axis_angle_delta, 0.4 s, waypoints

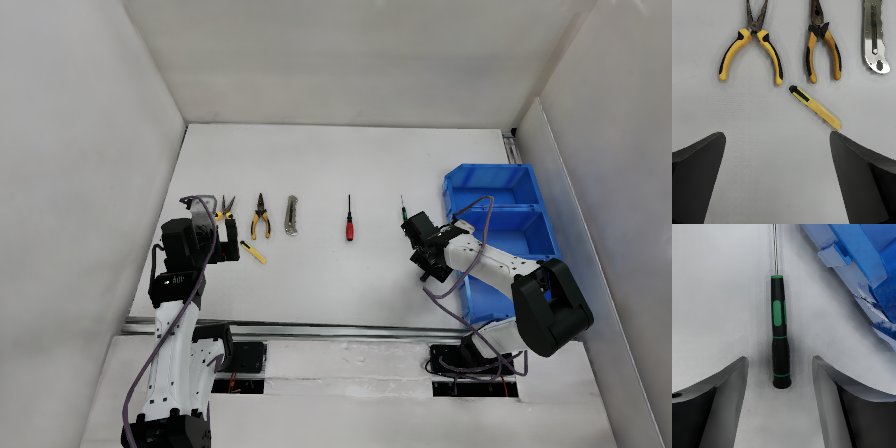R 238 -229 41, 38 -34 -86, -65 -76 1, 53. L 245 325 167, 83 1 -56, 1 -100 0, 88. Camera -165 34 972, 50 0 -87, 1 -100 1

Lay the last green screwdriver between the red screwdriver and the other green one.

right position: 0.0 -0.1 -2.5; rotation: 0.00 -0.96 0.26 0.8; gripper: 5.3
left position: 0.0 0.0 0.0; gripper: 8.9
